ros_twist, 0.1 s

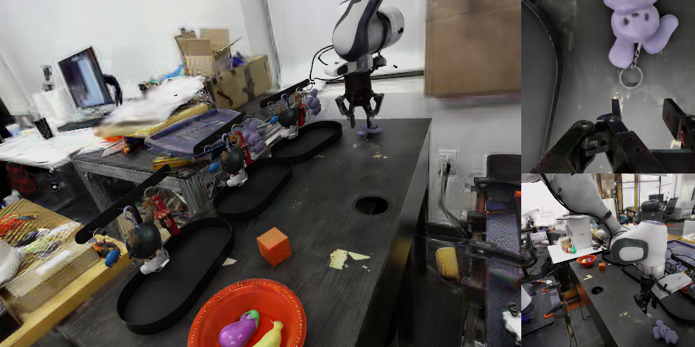R 510 -367 66, 0 -2 -100, -100 3 0, 45. Camera 243 539 449, 54 -70 -46, -84 -50 -22

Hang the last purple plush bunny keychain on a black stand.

twist: {linear: {x: -0.019, y: -0.023, z: -0.017}, angular: {x: 0.02, y: 0.03, z: 0.21}}
gripper: {position: 0.045}
